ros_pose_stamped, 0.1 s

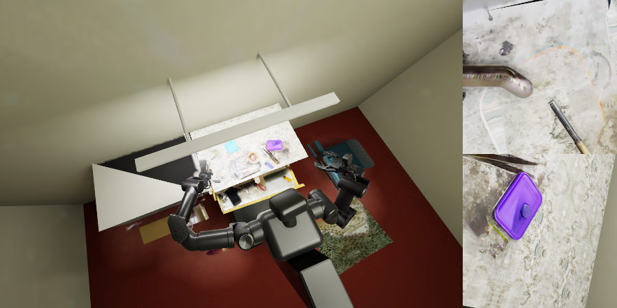R 264 -441 216, 74 31 -60, 40 -92 1, 103. L 462 336 21, 41 -11 -91, -25 -97 1, 26. Camera 180 234 1223, 28 -10 -95, -32 -95 0
right_pose: {position: {x: 0.2636, y: -0.4409, z: 0.2162}, orientation: {x: -0.874, y: -0.185, z: -0.441, w: 0.085}}
right_gripper: {position: 0.1030}
left_pose: {position: {x: 0.4616, y: 0.3364, z: 0.0212}, orientation: {x: 0.969, y: -0.121, z: 0.215, w: 0.030}}
left_gripper: {position: 0.0260}

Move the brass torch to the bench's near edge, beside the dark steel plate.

left_pose: {position: {x: 0.4616, y: 0.3361, z: 0.0213}, orientation: {x: 0.968, y: -0.122, z: 0.215, w: 0.030}}
left_gripper: {position: 0.0309}
